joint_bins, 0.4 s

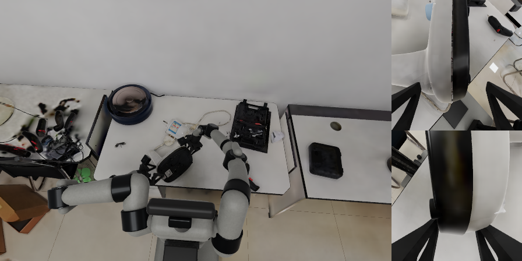R joints -53 5 -67 -41 3 -15 -78, 443 23 111, -44 34 -83, 79 59 -18, 46. L joints -23 88 -72 -117 58 -15 -22, 298 178 135, 43 -74 -52, -66 -65 37, 86. Camera -121 -34 1284, 52 2 -85, 7 -100 2

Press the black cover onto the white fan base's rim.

128 128 128 128 128 128 128 8 129 124 129 130 126 128 130 224
